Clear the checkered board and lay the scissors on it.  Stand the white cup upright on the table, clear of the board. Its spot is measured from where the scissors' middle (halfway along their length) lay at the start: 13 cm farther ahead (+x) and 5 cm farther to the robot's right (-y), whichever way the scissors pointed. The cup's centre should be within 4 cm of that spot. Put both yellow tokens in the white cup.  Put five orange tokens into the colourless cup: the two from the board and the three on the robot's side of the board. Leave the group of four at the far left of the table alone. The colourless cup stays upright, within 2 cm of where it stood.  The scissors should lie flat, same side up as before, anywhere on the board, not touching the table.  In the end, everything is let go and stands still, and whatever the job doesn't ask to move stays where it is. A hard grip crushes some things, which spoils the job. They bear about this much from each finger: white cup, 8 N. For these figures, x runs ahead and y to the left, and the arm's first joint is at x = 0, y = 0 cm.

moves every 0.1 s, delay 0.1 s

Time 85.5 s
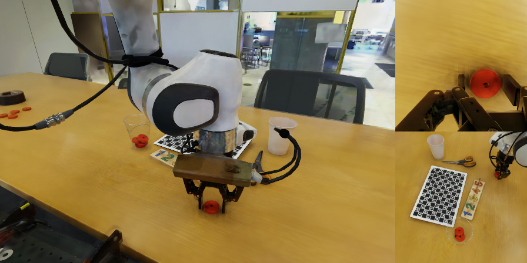C526 R510605350500600500403500523041e457445315

R499493502500500501460
R498487501499500501463
R493473506499500501463
R488460512499500501463
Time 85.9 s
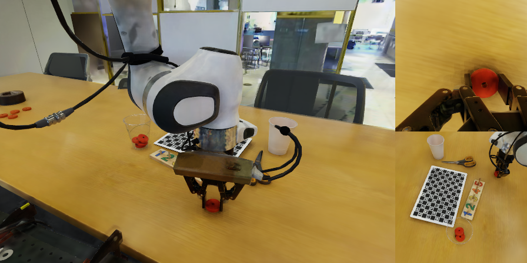C526 R510603350501600500403501523037e455444314

R474456528
R461457541
R450461552
R445465557
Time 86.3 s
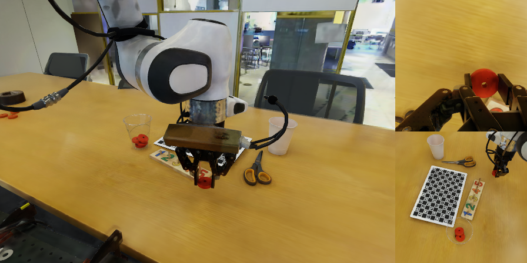C526 R504592360500600501403500523037e447439311

R445468559
R447469560
R451468561
R454468563
